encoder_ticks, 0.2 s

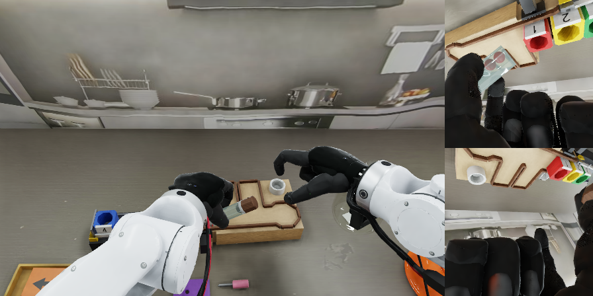R joints -52 -24 29 -109 -11 4 0, 467 -133 226, -8 73 -68, -99 -12 0, 44, tips -29 -124 179, -29 -186 179, -13 -137 112, 2 -131 102, 13 -132 90. L joints 75 -71 -46 -112 78 33 -45, 445 -16 171, 7 -57 -82, 100 10 1, 22, tips 2 133 182, 0 170 180, 2 139 117, 13 138 107, 27 128 86. Camera 73 -8 682, 73 0 -68, 1 -100 1
1461,1780,2374,812,1922,2088,2042,44,-29,-124,179,-29,-186,179,-13,-137,112,2,-131,102,13,-132,90,2905,1244,1525,774,2934,2421,1537,22,2,133,182,0,170,180,2,139,117,13,138,107,27,128,86

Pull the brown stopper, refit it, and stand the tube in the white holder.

1431,1767,2392,799,1930,2101,2021,38,-26,-126,178,-26,-183,178,-13,-137,112,2,-131,102,13,-132,90,2909,1246,1522,771,2932,2422,1537,0,2,133,182,0,171,180,2,139,117,13,138,107,27,128,86
